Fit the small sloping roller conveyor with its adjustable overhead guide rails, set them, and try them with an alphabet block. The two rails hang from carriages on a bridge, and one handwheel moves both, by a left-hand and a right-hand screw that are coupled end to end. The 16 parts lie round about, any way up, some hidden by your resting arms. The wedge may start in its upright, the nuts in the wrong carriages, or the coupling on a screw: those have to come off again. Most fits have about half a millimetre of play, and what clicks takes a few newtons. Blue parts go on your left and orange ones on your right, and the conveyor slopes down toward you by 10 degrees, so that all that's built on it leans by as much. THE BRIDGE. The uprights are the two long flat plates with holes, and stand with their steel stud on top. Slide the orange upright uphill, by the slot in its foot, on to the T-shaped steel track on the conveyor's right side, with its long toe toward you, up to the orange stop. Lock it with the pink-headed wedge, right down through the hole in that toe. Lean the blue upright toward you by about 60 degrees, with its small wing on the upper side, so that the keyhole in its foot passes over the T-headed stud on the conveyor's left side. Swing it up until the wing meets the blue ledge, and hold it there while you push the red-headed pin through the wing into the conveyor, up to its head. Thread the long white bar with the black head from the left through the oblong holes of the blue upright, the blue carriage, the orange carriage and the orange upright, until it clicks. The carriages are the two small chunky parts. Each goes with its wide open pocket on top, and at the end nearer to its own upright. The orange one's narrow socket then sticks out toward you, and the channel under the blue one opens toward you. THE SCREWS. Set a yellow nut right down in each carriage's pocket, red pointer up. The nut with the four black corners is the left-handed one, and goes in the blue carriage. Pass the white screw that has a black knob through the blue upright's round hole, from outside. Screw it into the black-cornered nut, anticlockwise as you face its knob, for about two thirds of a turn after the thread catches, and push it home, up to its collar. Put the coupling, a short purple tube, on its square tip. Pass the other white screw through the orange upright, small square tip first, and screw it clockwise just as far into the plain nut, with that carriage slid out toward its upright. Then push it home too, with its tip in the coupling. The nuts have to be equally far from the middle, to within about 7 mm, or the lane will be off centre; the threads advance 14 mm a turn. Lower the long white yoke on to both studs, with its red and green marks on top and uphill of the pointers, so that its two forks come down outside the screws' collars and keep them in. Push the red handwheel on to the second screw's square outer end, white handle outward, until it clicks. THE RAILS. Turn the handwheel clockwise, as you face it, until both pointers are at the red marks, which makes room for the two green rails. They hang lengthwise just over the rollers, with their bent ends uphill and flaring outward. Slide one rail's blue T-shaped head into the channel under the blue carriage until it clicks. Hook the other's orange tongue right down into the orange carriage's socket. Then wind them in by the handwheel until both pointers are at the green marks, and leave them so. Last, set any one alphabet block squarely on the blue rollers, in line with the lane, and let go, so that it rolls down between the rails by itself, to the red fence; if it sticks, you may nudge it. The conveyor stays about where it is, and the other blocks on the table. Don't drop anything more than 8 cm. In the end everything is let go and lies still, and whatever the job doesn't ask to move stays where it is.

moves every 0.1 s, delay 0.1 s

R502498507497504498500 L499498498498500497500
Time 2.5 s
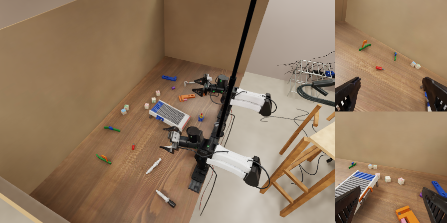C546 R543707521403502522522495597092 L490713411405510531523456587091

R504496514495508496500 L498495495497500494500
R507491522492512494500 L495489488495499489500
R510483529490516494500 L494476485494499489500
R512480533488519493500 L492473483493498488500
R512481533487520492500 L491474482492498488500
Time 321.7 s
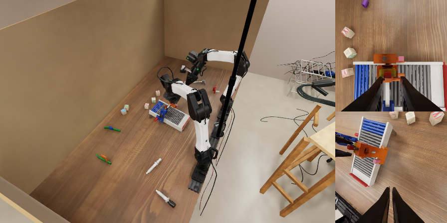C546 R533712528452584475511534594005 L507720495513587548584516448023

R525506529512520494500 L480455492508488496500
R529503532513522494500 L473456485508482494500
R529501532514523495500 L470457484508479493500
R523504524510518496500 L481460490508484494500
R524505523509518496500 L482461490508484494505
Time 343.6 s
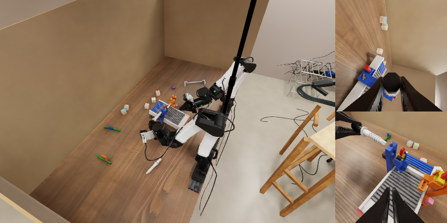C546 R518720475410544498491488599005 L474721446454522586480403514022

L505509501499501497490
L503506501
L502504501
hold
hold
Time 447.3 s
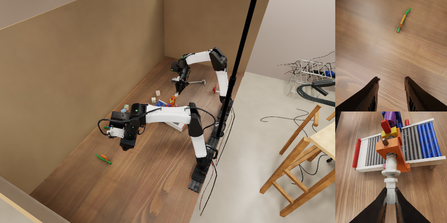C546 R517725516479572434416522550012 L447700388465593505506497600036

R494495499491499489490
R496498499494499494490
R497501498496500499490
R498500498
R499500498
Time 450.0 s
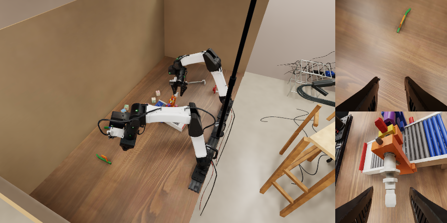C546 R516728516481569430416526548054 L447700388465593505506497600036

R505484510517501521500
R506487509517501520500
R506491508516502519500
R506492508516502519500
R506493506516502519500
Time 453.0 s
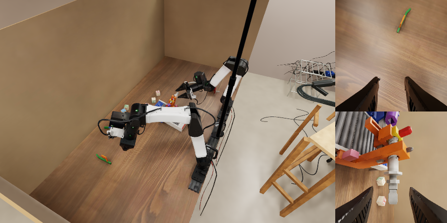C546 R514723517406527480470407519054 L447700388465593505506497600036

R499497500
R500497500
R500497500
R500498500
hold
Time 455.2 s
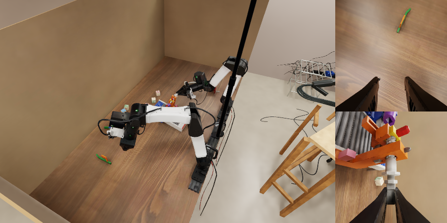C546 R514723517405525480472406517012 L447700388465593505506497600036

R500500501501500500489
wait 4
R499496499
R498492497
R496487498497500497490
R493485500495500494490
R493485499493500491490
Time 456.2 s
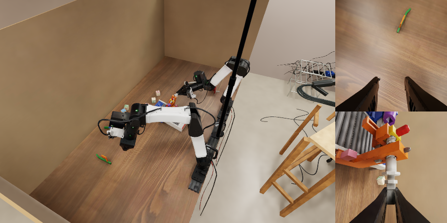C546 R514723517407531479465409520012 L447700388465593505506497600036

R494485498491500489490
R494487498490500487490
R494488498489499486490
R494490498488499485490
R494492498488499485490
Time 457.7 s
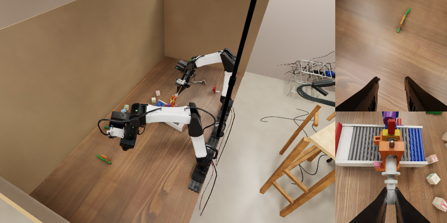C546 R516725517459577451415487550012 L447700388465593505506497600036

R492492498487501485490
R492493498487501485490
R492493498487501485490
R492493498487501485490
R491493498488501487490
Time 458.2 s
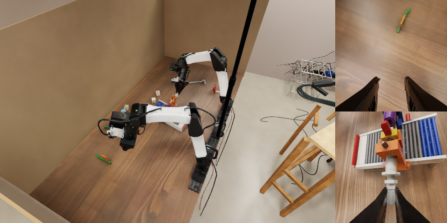C546 R517725516483577439416521550012 L447700388465593505506497600036

R491494498489501490490
R492496497493500495490
R493499496496500499490
R495501495
R495501495
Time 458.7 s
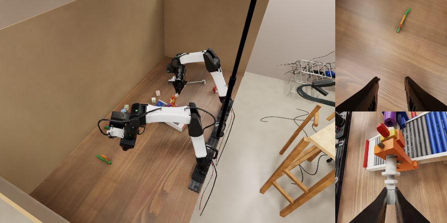C546 R517725516492573432420536548012 L447700388465593505506497600036

R495501495
R496501496
R496501496
R496501496
R497500496
R497500497
R498500498
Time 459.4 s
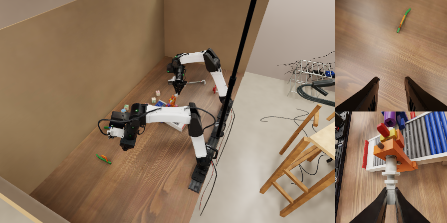C546 R517725516491573432420535549012 L447700388465593505506497600036

R498500498
R499500498
R499500498
R499500498
hold
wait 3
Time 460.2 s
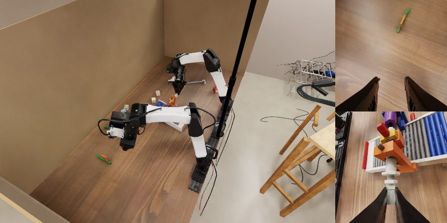C546 R516725515490572431420535548012 L447700388465593505506497600036

hold
R500500500500500500540
R500500500500500500540
R501500501501500500529
R502501501501500499505
R503497503506499503500
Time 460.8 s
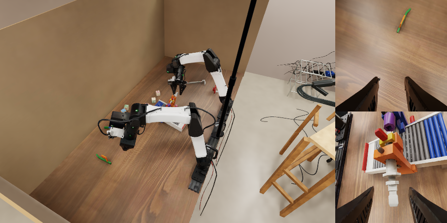C546 R515725515489571431419534548054 L447700388465593505506497600036

R503492504511498507500
R505490506515499514500
R506485508517499519500
R508486508517500521500
R507490508516501521500
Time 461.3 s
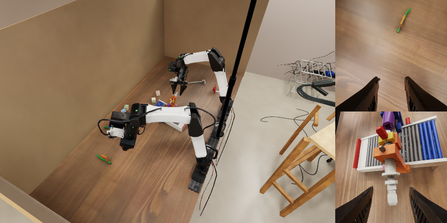C546 R515723516472577442414507551054 L447700388465593505506497600036

R509493507515501520500
R509494506515501519500
R508494506515501519500
R508495506515501520500
R508496506515501520500
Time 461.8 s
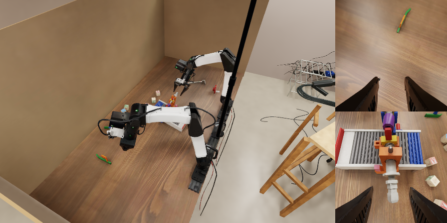C546 R515722516448573455418470549054 L447700388465593505506497600036

R508497506515501519500
R507497505515501519500
R506498505515502519500
R505499504514502519500
R505500504514502519500
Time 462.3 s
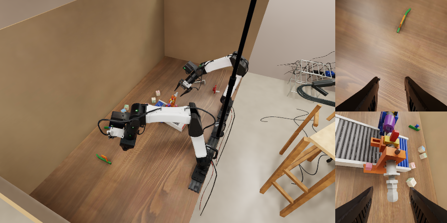C546 R515721516428560466431441541054 L447700388465593505506497600036

R504501504514502519500
R504502504514502519500
R503504504513502517500
R502507503512502516500
R500507503512503515500
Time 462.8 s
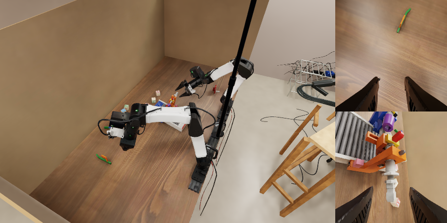C546 R515721516412540474454416528054 L447700388465593505506497600036

R500509503510503513500
R498509505508504510500
R496506506507504508500
R497503506505504504500
R499503507503504501500
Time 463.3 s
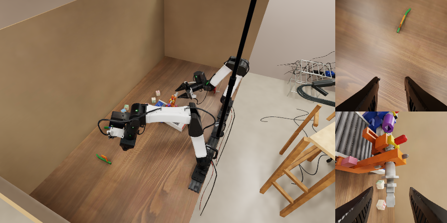C546 R514722515406526476470407519054 L447700388465593505506497600036

R499501508503504500500
R499501507503504500500
R499500507503505500500
R499500508502505500500
R500500507502504500500
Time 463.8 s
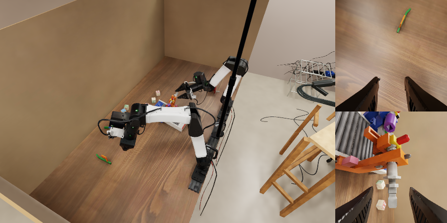C546 R514723515406526477470406519054 L447700388465593505506497600036

R500499505502503501500
R500499503
R500498502
hold
hold
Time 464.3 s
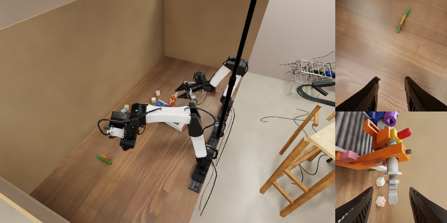C546 R514723517406526480470406518054 L447700388465593505506497600036

hold
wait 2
R497494504500500501490
R494491508500500502490
R495495506500500501478
R497499502499500500483
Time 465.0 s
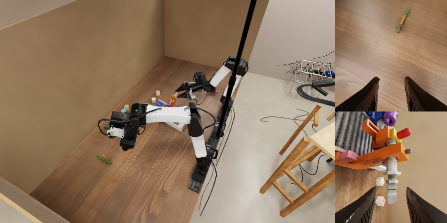C546 R514723517405526480471406518036 L447700388465593505506497600036

R497499502499500500487
R497499502499500500494
R497499502
R497499502
R497499502
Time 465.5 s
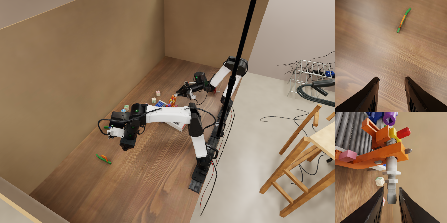C546 R514723517405526480471406518023 L447700388465593505506497600036

R497499502
R497498502499500500477
R497497502500500501477
R498497501500500500489
R499498501500500500489
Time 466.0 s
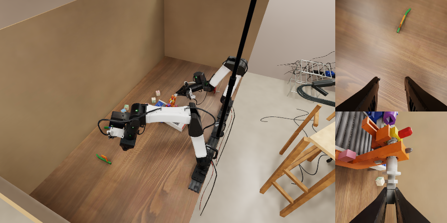C546 R513723517405526480470406518012 L447700388465593505506497600036

R499498501500500500489
R500498501
R500498501
R500498501
R500498501
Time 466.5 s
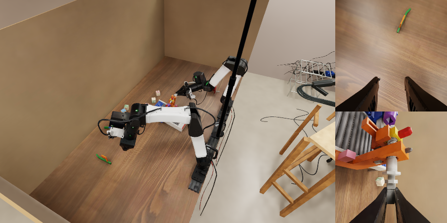C546 R513723517406526480470406518012 L447700388465593505506497600036

R502498498
R505497495
R503494496498500498490
R500492496496499495490
R498491497493499491490
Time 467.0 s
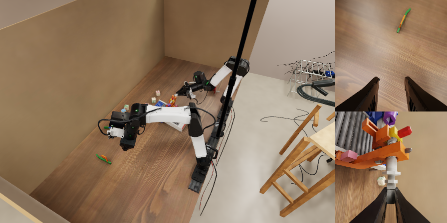C546 R514723517408533480463410522012 L447700388465593505506497600036

R498491496491498488490
R499492496490498487490
R499492496489498486490
R499495496488498485490
R498497496488498485490
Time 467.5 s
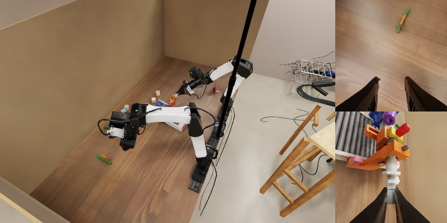C546 R515724517418552475443426535012 L447700388465593505506497600036

R497498495491497491490
R497498495490497490490
R498499494488497486490
R497498496487498484490
R497498496486498484490
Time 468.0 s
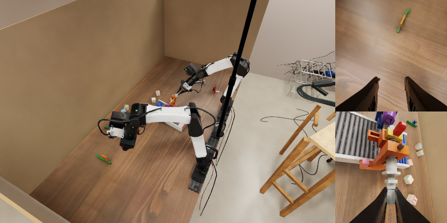C546 R515724517434567467426450545012 L447700388465593505506497600036

R498498496486498484490
R497498496486499484490
R496498496487499487490
R496498496488499489490
R496499495493498495490
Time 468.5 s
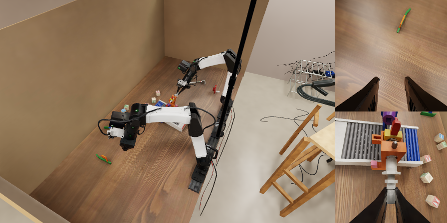C546 R516725517451576457417475551012 L447700388465593505506497600036

R496501494496497499490
R497501494497497501490
R497501494497497501490
R497501494498497501490
R497500494498497501490
R497501494498497501490
R497500495498497501490
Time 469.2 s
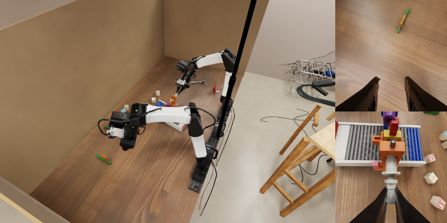C546 R515725517452576456417477550012 L447700388465593505506497600036

R498500496
R499500497
R499500498
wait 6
L506503510505500497500
L512507520511499494500
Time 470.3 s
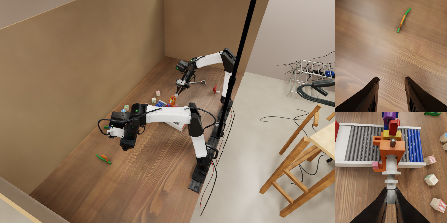C546 R515725516453575455416477549012 L447700388465594505506497600036

L519509532517499491500
L523510540521499490500
L520508538519499492500
L522505540521499492500
L525502542523498492500
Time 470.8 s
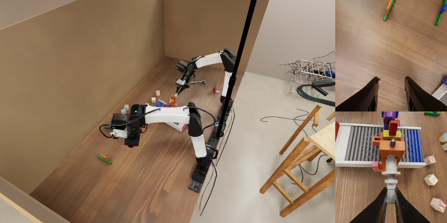C546 R515725516453575455416477549012 L454706399477594525502475597036

L527501546526497491500
L526501548527497491500
L525501548527497491500
L525501548527497490500
L527500548528497489500
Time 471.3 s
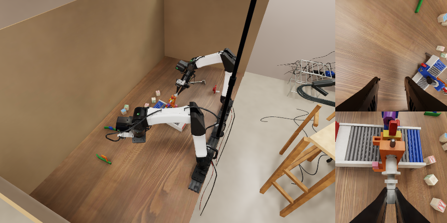C546 R515725516453575455416477549012 L463710413487587548494451587036

L527500547528497488500
L528499547528497487500
L528498546528497487500
L529498546528497486500
L529498545529496485500
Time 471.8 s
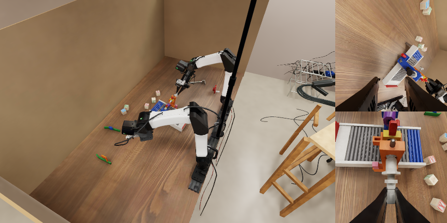C546 R515725516453575455416477549012 L471715428495570571481429568036

L529498544528496484500
L531498543528496482500
L533498540527497481500
L535498537525498479500
L534500532522499478500
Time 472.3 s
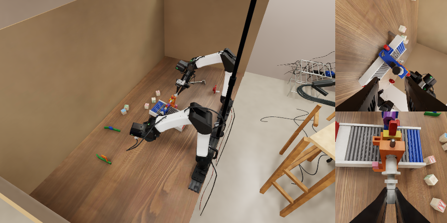C546 R515725516453575455416477549012 L480720445499543590468415541036

L531501527519500479500
L526499519514500482500
L523497516511501485500
L520495515510502489500
L519496514508502491500
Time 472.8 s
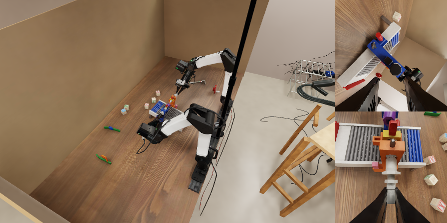C546 R515725517453575455416477549012 L485723453501529596458414527036

L514497512506502492500
L509496510504502495500
L506495509503501498500
L505498509502501500500
L504501508501501500500
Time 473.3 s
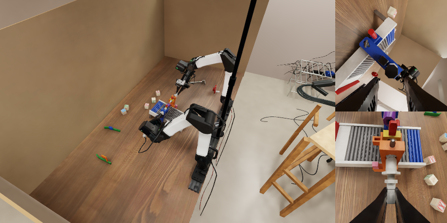C546 R515725517453575455416477549012 L485721456501525597459412523036

L503502507
L504504505
L505504503
L505505502
L505505502
